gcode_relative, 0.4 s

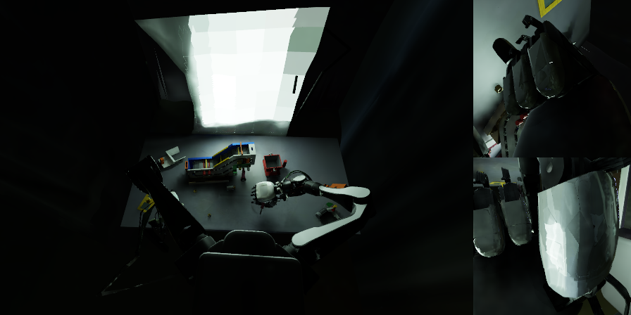R 278 -78 53, -43 10 -90, -13 -99 -4, 12, tips 30 90 71, 33 52 75, 27 73 8, 43 70 -3, 56 69 -17. L 199 364 56, 10 -15 -98, 81 59 -1, 38, tips 26 -101 81, 27 -36 83, 22 -72 16, 38 -71 6, 54 -70 -5. Camera -198 31 1221, 54 4 -84, 9 -100 2

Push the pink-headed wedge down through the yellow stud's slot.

T1 G91 G1 X13.7 Y23.2 Z17.3 A4.4 B-14.5 C-4.3 S0.0
T2 G91 G1 X0.0 Y0.0 Z0.0 A0.0 B0.0 C0.0 S36.6
